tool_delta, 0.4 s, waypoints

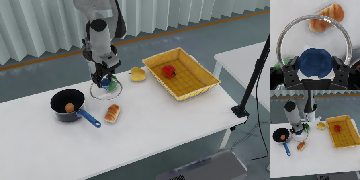R -155 886 978, 0 100 1, -71 0 -70, 58. Camera 1050, 0 69 72, 100 0 0

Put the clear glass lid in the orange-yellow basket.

R582365541500500500460
